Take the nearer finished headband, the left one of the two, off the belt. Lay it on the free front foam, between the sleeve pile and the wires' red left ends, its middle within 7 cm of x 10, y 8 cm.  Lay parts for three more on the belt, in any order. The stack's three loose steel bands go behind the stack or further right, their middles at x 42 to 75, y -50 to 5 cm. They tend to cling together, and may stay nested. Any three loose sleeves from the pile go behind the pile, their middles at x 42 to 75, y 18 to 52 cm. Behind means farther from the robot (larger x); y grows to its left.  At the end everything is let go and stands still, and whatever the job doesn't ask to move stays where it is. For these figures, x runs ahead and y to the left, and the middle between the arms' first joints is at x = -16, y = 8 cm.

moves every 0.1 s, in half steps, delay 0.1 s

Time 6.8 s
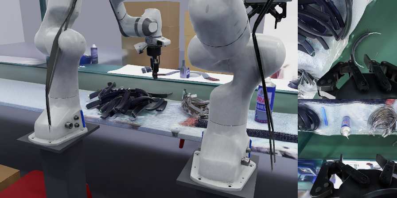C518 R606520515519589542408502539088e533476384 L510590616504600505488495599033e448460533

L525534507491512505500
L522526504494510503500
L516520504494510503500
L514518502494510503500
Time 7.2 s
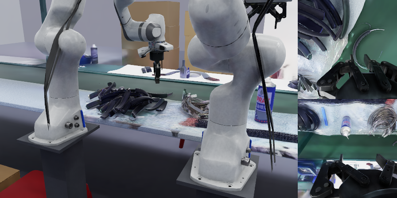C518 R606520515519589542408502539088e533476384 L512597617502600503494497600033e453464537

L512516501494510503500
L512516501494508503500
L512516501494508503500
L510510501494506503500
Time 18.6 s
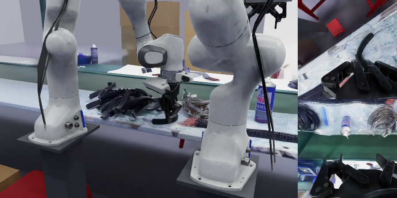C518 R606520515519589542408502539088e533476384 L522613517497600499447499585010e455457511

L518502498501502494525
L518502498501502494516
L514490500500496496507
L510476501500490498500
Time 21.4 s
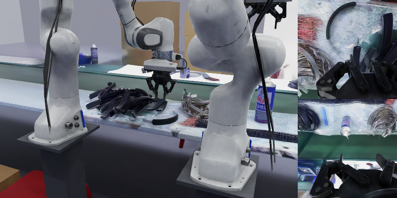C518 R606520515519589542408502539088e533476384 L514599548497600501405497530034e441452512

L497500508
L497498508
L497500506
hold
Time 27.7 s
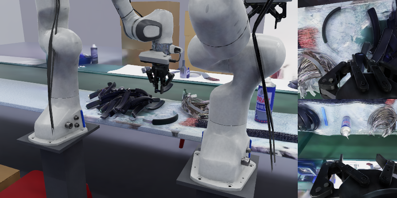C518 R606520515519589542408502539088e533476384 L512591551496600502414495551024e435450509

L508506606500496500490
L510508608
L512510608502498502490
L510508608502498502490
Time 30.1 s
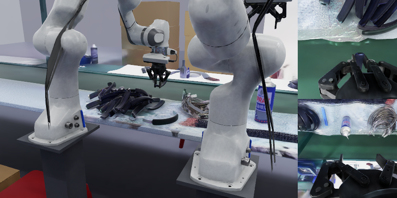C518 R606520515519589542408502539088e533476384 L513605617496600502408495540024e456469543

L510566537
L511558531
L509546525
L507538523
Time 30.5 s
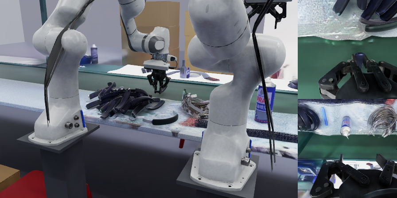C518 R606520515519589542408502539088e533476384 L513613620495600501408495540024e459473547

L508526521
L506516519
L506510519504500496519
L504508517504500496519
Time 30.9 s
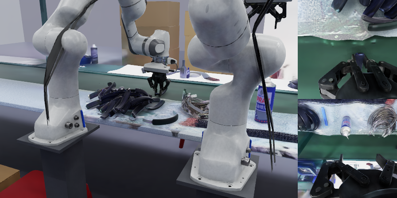C518 R606520515519589542408502539088e533476384 L514616620495600501408495540024e460475548

L504508515504500496519
L502508514504502498512
L501492510
L499474506502504500500
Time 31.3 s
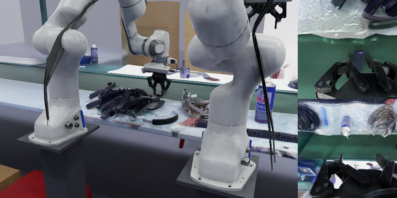C518 R606520515519589542408502539088e533476384 L514616621496600503408496540043e460475548

L500440500500506500500
L497408494500508500500
L493376475498512502500
L487352454498514504500
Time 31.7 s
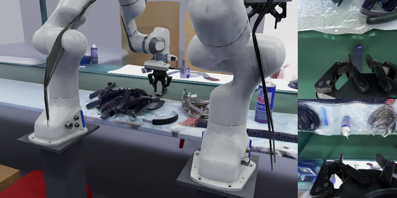C518 R606520515519589542408502539088e533476384 L516608624498600505410496543043e458472545

L484370424496514504500
L483398399495512506500
L483428385495512506500
L482456377497512508494
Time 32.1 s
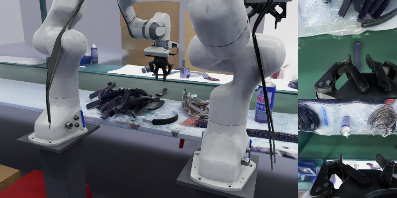C518 R606520515519589542408502539088e533476384 L517592616499600504412497548043e452464538

L482474375497512508494
L482482375499510508500
L481494379501508506500
L483502383503508506500
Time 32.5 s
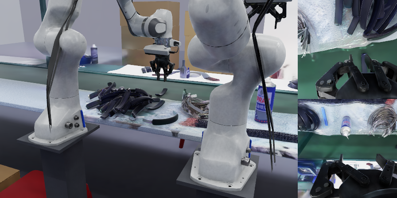C518 R606520515519589542408502539088e533476384 L518590602498600501416498554037e449459531

L482510389504508504500
L483518398506506505500
L484522412506504503500
L484520426506504503500
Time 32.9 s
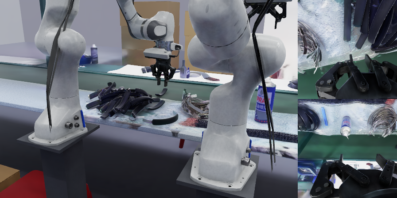C518 R606520515519589542408502539088e533476384 L518594586497600501419497558037e448457526

L485516438506504503500
L485510450506502503500
L487506458506502503500
L488502464
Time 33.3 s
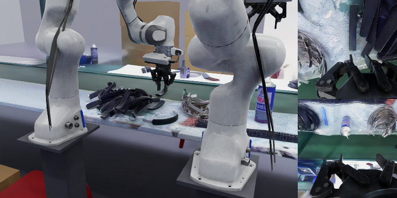C518 R606520515519589542408502539088e533476384 L517598579496600500420497560037e448456524

L489500469
L489500471
L489500471
L491500471
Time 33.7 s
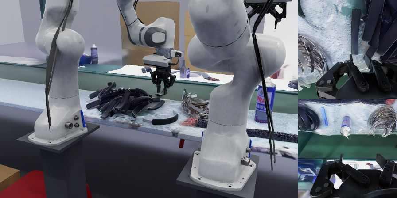C518 R606520515519589542408502539088e533476384 L517600576496600501421497561037e448456524

L491498473506500501500
L490496479
L490492483
L489490487
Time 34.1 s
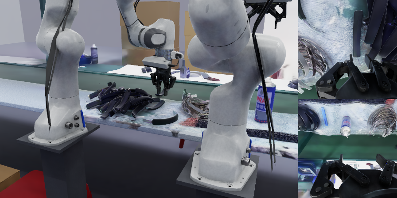C518 R606520515519589542408502539088e533476384 L517601574497600501421497561037e448456524

L491490487
L491490487
L491490487
L491490487
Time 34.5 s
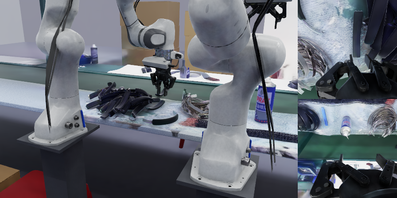C518 R606520515519589542408502539088e533476384 L517600574496600502421496561037e448456523

L493492491
L496494496
hold
hold
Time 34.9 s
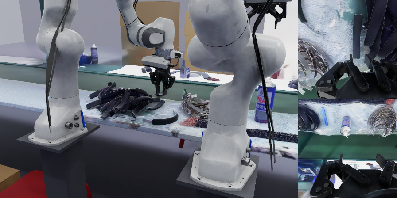C518 R606520515519589542408502539088e533476384 L516599572496600503421495561037e447455522

L502504502
L502504502
L502504502
L502504502
L502504502
L502504502
L502504502
L502504502
L502526504
L499546506
L499568508
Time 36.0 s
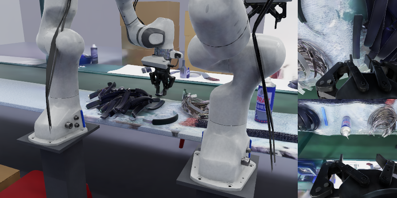C518 R606520515519589542408502539088e533476384 L516600572496600503421495561037e447456522

L497582508
L497572510
L499560510
L503538510
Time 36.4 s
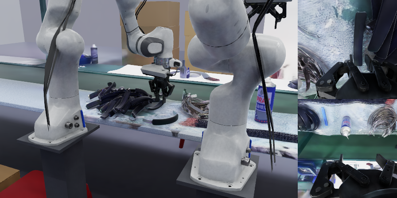C518 R606520515519589542408502539088e533476384 L515610572496600503421495561037e452459527

L507524513
L507510511
L507504511
L505500509
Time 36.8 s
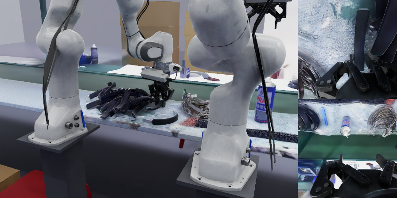C518 R606520515519589542408502539088e533476384 L515614572496600503421495561037e455461529

L503500508
L503502508500498502462
L501502506500498502462
L501502506500500502465
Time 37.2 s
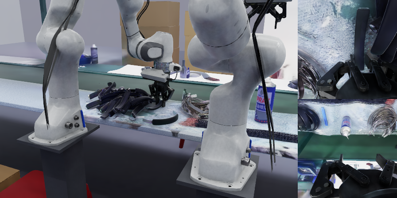C518 R606520515519589542408502539088e533476384 L515614573497600503420495560025e455461529

L500502502500500502475
L500502502500500502475
L500502502500500502475
L510496497
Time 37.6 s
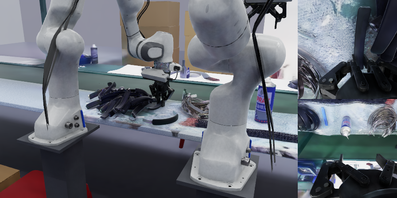C518 R606520515519589542408502539088e533476384 L516614573496600503420495560024e456462529

L521490492
L525464493
L519440490
L509402489
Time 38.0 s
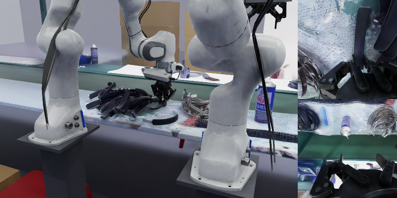C518 R606520515519589542408502539088e533476384 L519613573496600504421495561024e455461528

L501372488
L494368483
L490378479
L487416476
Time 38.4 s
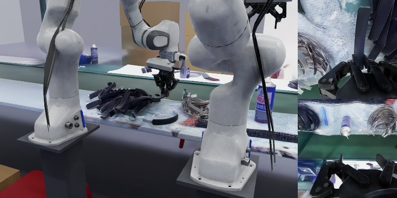C518 R606520515519589542408502539088e533476384 L521598575495600505420493560024e450457524

L487450474
L485476474494502499490
L485490474494502499490
L487492474494502499490
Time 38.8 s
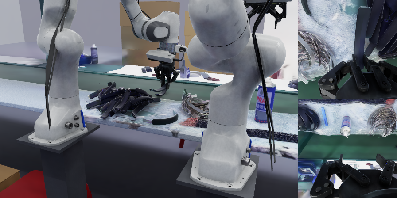C518 R606520515519589542408502539088e533476384 L521593575495600506420492560024e446455520

L487490476494502497490
L488488481
L489488489
L490490497
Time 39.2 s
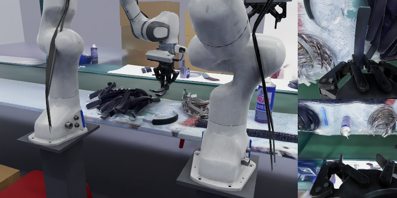C518 R606520515519589542408502539088e533476384 L520592572496600503420495560024e445454519

L494494499
hold
hold
L504504500
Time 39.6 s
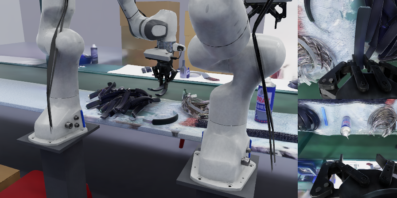C518 R606520515519589542408502539088e533476384 L518591572496600503421495560024e443453518

L504504502
L504504502
L504504502
L504504502
L504504502
L504504502
L504504502
L499502526500498500490
L496502550500496500490
L491500578500494500490
L489502595500494502490
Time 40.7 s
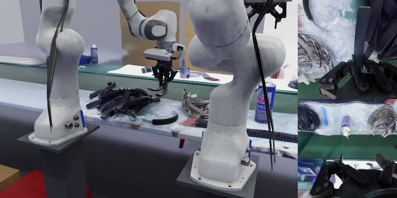C518 R606520515519589542408502539088e533476384 L518591576496600503419495559024e444454520

L486502603500492502490
L494502576
L494504574
L494504576498496502490
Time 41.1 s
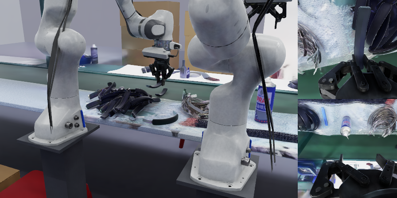C518 R606520515519589542408502539088e533476384 L515591588496600503417495556024e445455524

L492504590498494502490
L491502578
L491508581500494502490
L491512583
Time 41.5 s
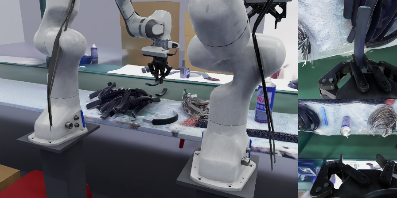C518 R606520515519589542408502539088e533476384 L513592600496600503415495553024e447458530

L492514592500494502490
L494512576
L493518580498494502490
L493522584498494502490
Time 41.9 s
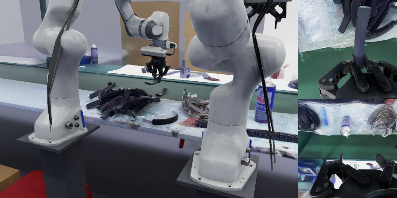C518 R606520515519589542408502539088e533476384 L511593611496600503414495550024e450462536

L491526594500494502490
L493522578
L493526580500496502490
L493528582498494502490
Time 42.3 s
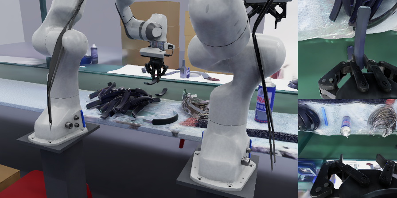C518 R606520515519589542408502539088e533476384 L510597623496600503412495548024e452466542

L492532592498494502490
L491526580
L491530583500494502490
L492530586
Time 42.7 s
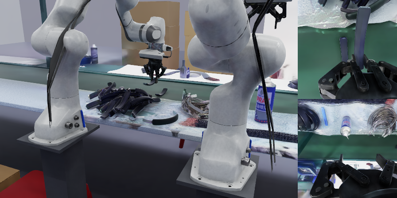C518 R606520515519589542408502539088e533476384 L508601633496600502411495545024e454472549

L491532594500494502490
L495526578
L494542574500496502490
L496556570500496502490
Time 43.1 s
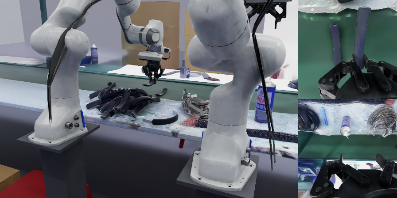C518 R606520515519589542408502539088e533476384 L506604643495600502409495542024e455478554

L498554558
L499554546
L500552532
L503540525
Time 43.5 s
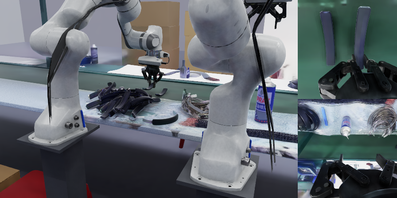C518 R606520515519589542408502539088e533476384 L505612649495600501409495540024e457485560

L504530519
L504516517
L502506516
L502500514504500498519
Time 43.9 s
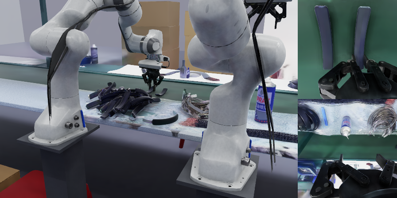C518 R606520515519589542408502539088e533476384 L505617650494600500409495540024e458489562

L501498512504500498519
L501498510504500500519
L499500508504500500512
L500486504
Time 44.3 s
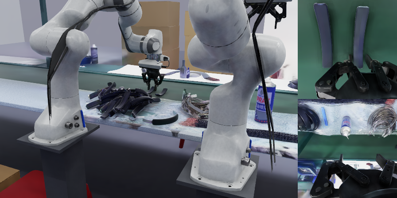C518 R606520515519589542408502539088e533476384 L505617651495600501408495540042e458489562

L500470500504504500500
L499442494504506502500
L497414488504508504500
L494412483504508504500
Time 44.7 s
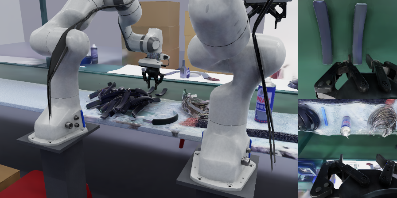C518 R606520515519589542408502539088e533476384 L506613654496600504409495542043e458488561

L486404466501510506500
L478404449501510508500
L471400438501510510500
R489510507498498502500 L465414416501512512500
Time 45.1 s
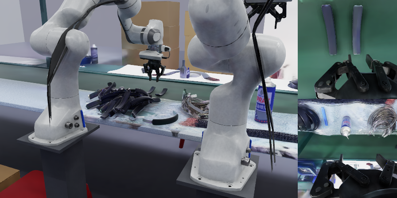C518 R606520515519589542408502539088e533476384 L508602653497600506411495545043e456482557

R481520512496496504500 L461430395501512512500
R470530519493494507500 L459446379503512512500
R454548531491492511500 L458462371503512512500
R439562539488490515500 L460470371505510511500
